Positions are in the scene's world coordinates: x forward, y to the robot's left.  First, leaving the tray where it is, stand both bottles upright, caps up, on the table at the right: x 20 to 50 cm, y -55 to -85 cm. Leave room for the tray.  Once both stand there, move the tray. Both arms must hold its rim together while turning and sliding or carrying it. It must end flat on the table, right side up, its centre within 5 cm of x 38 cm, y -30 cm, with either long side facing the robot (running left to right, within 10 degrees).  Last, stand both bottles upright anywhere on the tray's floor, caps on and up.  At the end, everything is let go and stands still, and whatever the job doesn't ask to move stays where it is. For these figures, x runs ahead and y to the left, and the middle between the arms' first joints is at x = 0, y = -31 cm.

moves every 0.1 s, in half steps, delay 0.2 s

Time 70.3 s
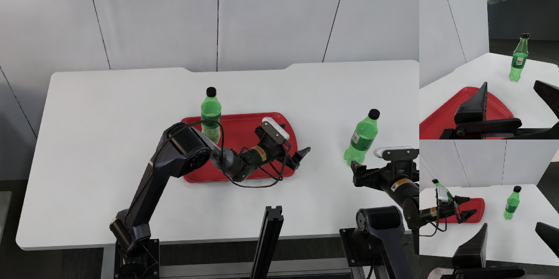C554 R604737404489553584599505511097 L572765444579519558559503419096

L642516498501516492500
L617512502501512494500
L584508504501508494500
L564506504500506497500
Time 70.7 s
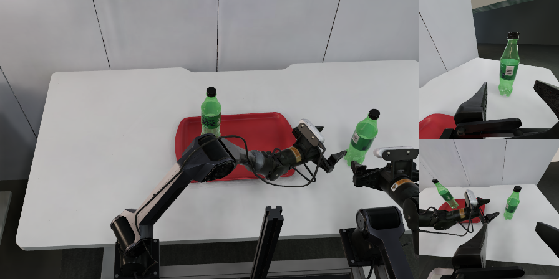C554 R604737404489553584599505511097 L597768445585514551551502414096

L537502499
L521500494
L510496490
L507496490
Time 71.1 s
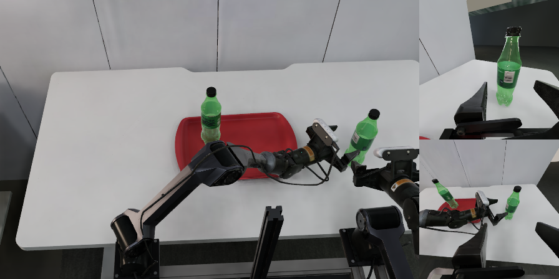C554 R604737404489553584599505511097 L604770447586513550550502413096

L507496490
L507496490
L506496491
L505496494
L503494498
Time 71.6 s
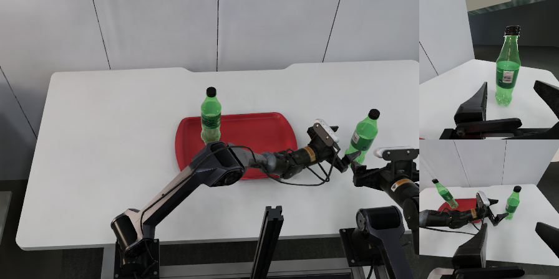C554 R604737404489553584599505511097 L605770446586513549549501413096

L501494502
L500496503
hold
hold
